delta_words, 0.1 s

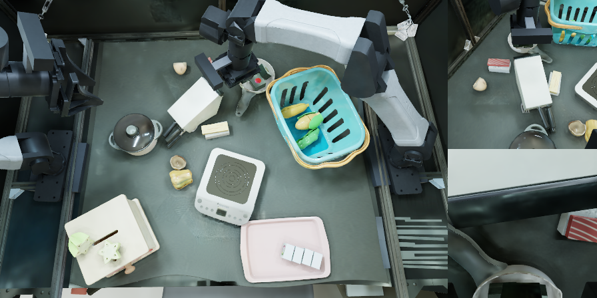R 58 699 435, -7 100 1, -53 -5 85, 33. L -277 516 275, 71 60 36, 45 0 -89, 47. Camera 768, -1 96 28, 100 1 0

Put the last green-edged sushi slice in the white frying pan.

R right 2 down 19 away 1 tipright 2 close 11 L right 0 tipaway 0 close 1
